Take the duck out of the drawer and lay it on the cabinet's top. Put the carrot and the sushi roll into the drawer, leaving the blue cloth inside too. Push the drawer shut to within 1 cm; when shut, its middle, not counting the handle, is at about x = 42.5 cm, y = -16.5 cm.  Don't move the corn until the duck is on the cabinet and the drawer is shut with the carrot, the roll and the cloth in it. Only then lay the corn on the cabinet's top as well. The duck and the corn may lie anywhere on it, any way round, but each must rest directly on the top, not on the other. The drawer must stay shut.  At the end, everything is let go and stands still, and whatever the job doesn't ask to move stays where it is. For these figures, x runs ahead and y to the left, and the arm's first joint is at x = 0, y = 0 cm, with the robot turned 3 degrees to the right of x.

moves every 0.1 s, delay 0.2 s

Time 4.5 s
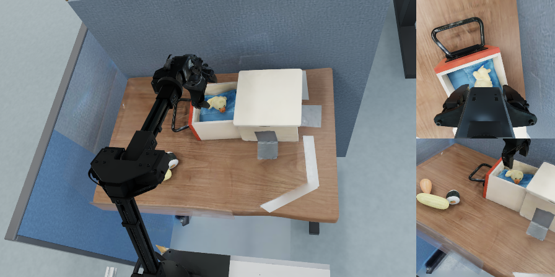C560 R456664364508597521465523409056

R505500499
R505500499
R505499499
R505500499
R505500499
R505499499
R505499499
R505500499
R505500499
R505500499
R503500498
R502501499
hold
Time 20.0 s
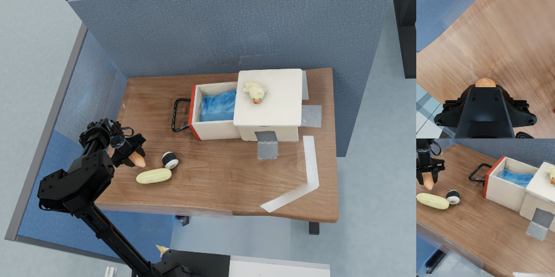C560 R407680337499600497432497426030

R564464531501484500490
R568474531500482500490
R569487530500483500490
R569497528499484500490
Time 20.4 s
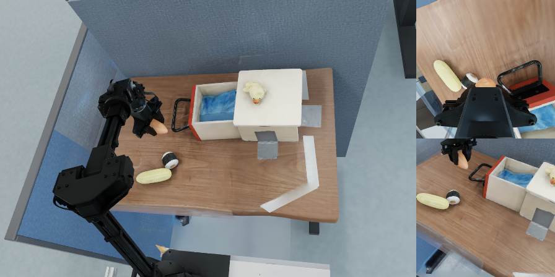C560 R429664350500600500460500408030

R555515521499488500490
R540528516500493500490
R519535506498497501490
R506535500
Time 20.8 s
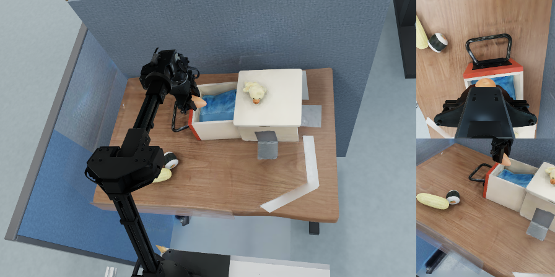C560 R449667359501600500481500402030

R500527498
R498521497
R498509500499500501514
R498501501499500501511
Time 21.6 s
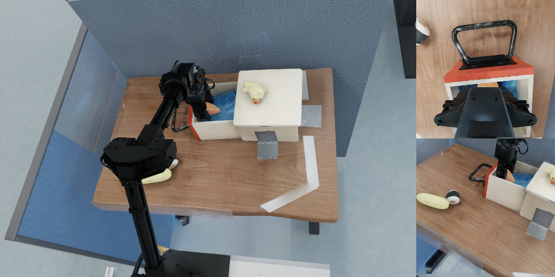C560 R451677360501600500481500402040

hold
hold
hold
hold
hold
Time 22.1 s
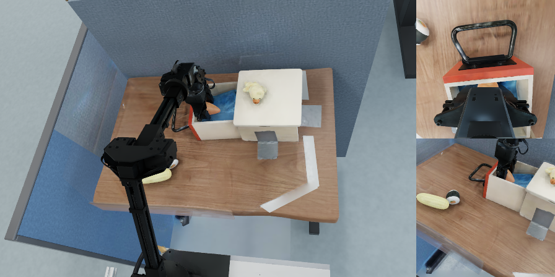C560 R451678360501600499481500402040

R499489500
R498479501501501500500
R494463498502505500500
R490449495502509500500
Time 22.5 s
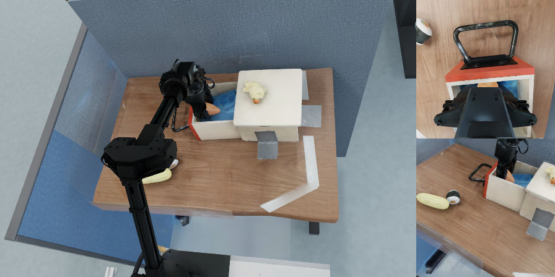C560 R451676359501600497481497402040

R482457488503519500500
R473471481504528499500
R463493470502536500500
R459505467502540500500
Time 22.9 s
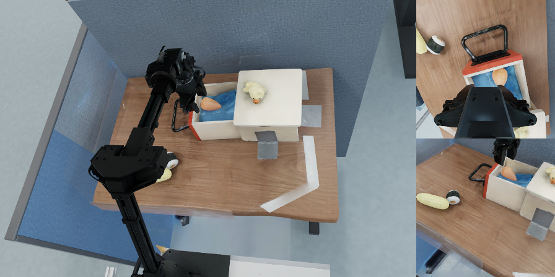C560 R447662354500600496452496412040

R457516465502540500516
R458523466502539499516
R464526470501531500509
R469527475501524500500
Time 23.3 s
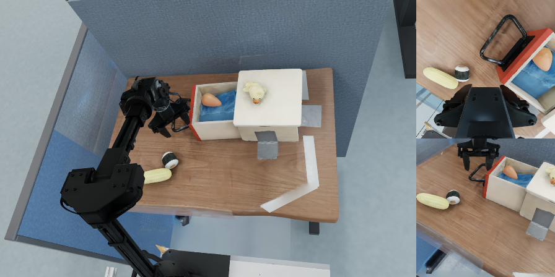C560 R434669340498600497408497462054

R481521485501514500500
R489517491500504500500
R497508497
R501501500
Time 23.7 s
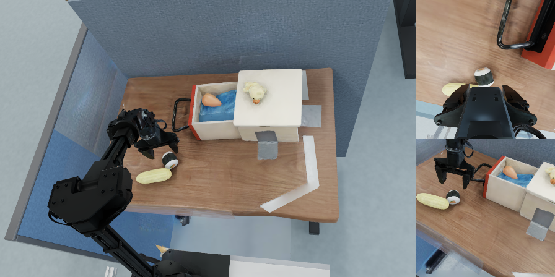C560 R427677334497600499401497486055

hold
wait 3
R499510498
R497519497
R497526496
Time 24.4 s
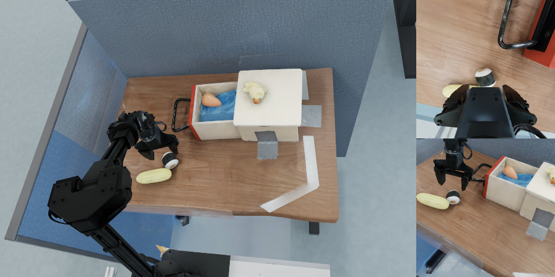C560 R426679334497600500401497486055

R498527496
R498523497
R498519497
R500509499499500500460
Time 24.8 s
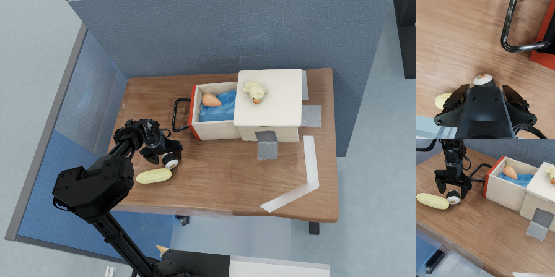C560 R426688333498600500401498486055

R501502501499500500460
R500499501500500500460
R501500501501500500462
R500500501501500500462
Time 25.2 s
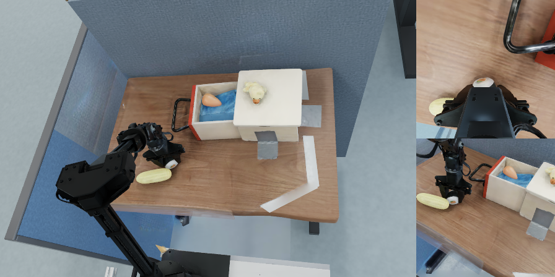C560 R426690333498600499401498486039

R500499500500500500462
R499490501
R499480502
R503462504502497500490
R507445507503494500490
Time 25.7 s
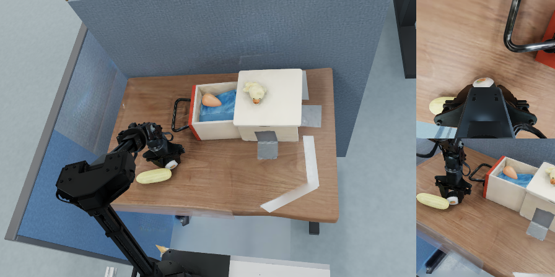C560 R426689332498600496401498486039

R520442516504484500490
R532449523504475500490
R549468530502468500490
R560484534501462500490
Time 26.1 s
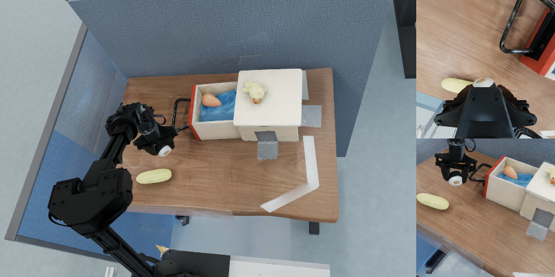C560 R430669338498600497408497461039

R565493534500461500490
R566500532498462500490
R559510528499467500490
R551520523499473500490
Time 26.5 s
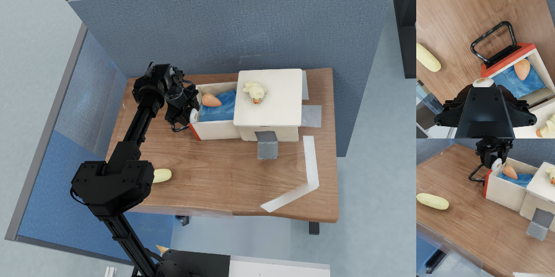C560 R450662353500600500452500412039

R533531513498483501490
R520537507499492501490
R509530502499497501490
R503522499
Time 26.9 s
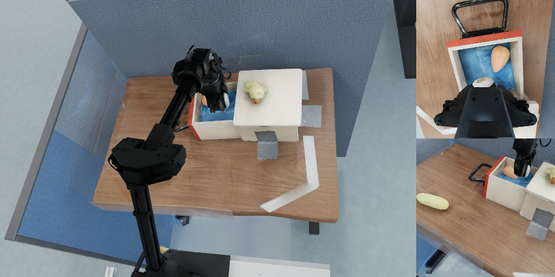C560 R464672359501600499480499402039

R501509499500501501514
R500501500501501501511
R500498501501500500509
R501499500
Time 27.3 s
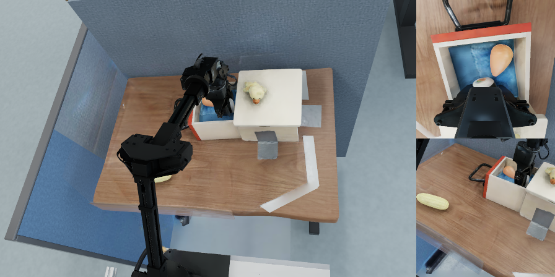C560 R464676359501600498480499402049

hold
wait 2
R498488501
R496477502
R485466503
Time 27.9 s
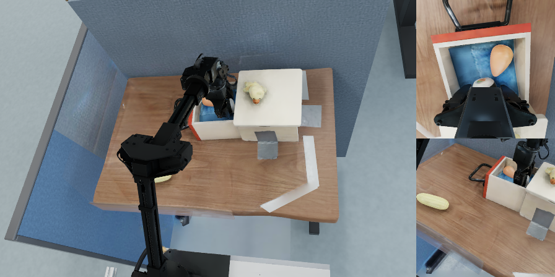C560 R464676359501600498480498402049

R476457505
R454471507503496500500
R435489509503494500500
R423503510501492500500
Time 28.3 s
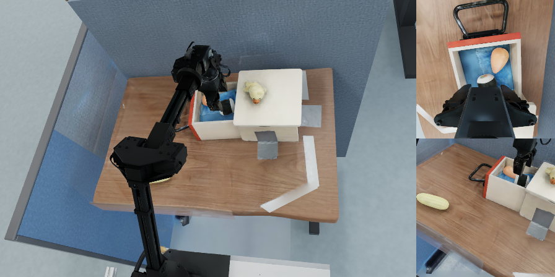C560 R458664360501600499479499402049

R418510512500491500500
R428524508499492500508
R438538503498493500508
R460546499498496500500
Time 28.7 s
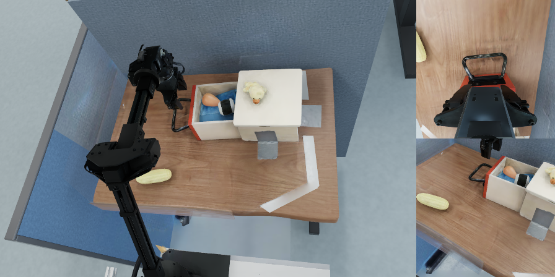C560 R431667364500600500486500401052

R476550497498497500500
R489537497
R495525497
R498510499
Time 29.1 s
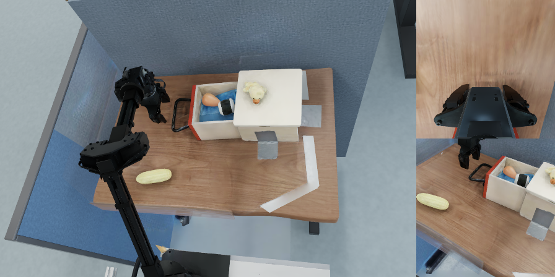C560 R421683364500600499489499401056

R500501501
R499499501
hold
hold
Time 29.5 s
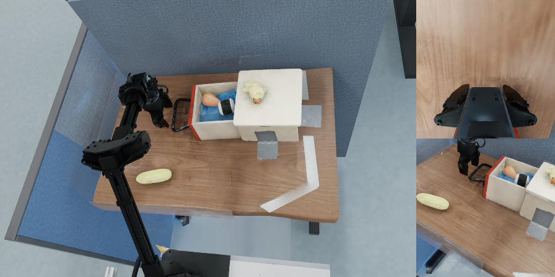C560 R421686364500600498489498401056

hold
R506499500501499500500
R513498499
R519498498
R523499498
R532497499
R541497498501503500500
R551498498501504499500
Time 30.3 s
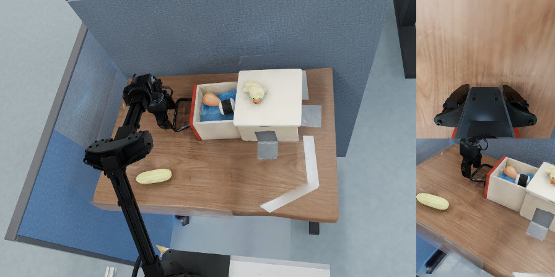C560 R425687363500600497493497400056

R556497498501505499500
R556499498500505500500
R556500496499504500500
R550500496500503500500
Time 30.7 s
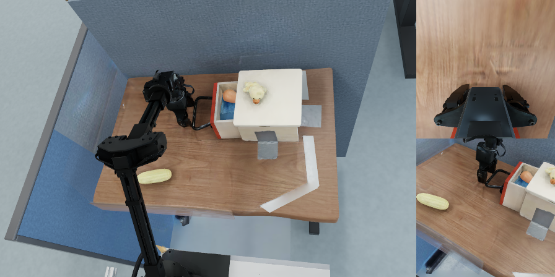C560 R441686362500600498492498400056

R545499496500504500500
R534500495499504500500
R526500495
R518500496
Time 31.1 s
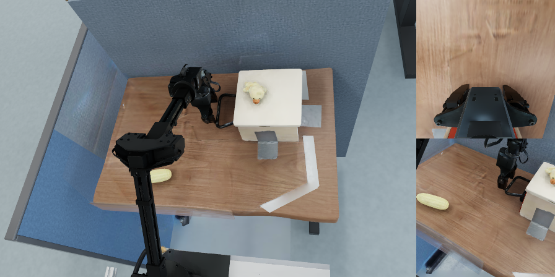C560 R455685363500600500490500400056

R515501497
R502500498500502499500
R490498500
R495499499
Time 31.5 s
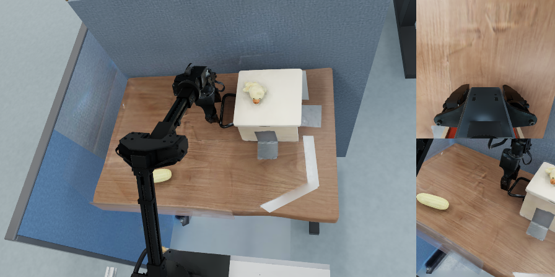C560 R455685363499600499491499400056

R500501499
R501502498
R501501499
hold
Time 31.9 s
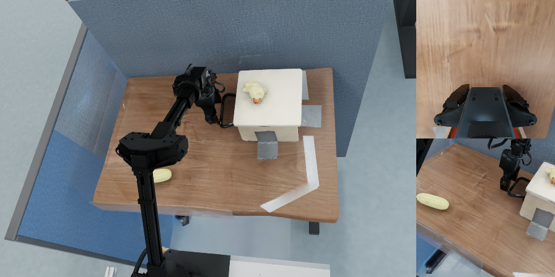C560 R455686362499600499489498401056

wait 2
R495491495
R489485490499498500500
R473481477501496500500
R458478467503494499500
R445481459502492499500
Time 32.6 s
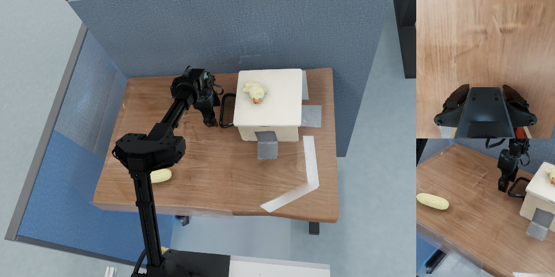C560 R452684357499600497489497401056

R440482456503490500500
R440485453502490500500
R441486453502490500500
R447489460502490500500
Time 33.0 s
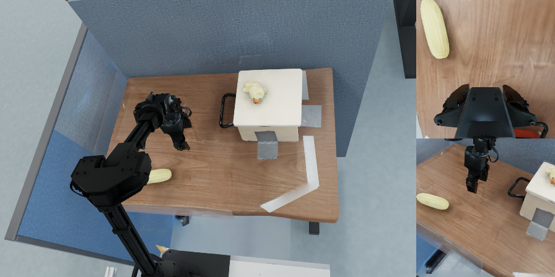C560 R432679338500600497497497400056

R454493465502491500500
R469500477502493500500
R480504485501494500500
R491503494
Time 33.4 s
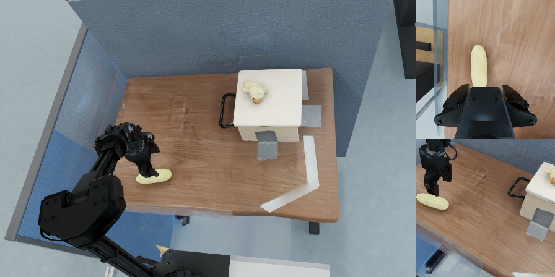C560 R415678324500600498506498400056

R497500499
hold
hold
hold
